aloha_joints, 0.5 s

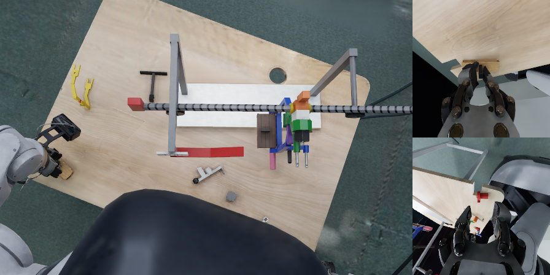R joints -138 1 75 -126 88 8 -24, 131 -293 65, 18 23 -96, -97 -15 -22, 48. L joints 123 -54 -98 -107 59 -16 -66, 135 414 25, -1 0 -100, -33 -94 0, 8. Camera 193 9 1092, 15 6 -99, 37 -93 0
[2.146, -0.938, -1.716, -1.872, 1.035, -0.272, -1.153, 0.07, -2.410, 0.018, 1.314, -2.205, 1.537, 0.145, -0.414, 0.40]

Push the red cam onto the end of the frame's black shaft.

[2.211, -0.921, -1.795, -1.984, 0.978, -0.263, -1.223, 0.00, -2.410, 0.018, 1.314, -2.205, 1.537, 0.145, -0.414, 0.40]
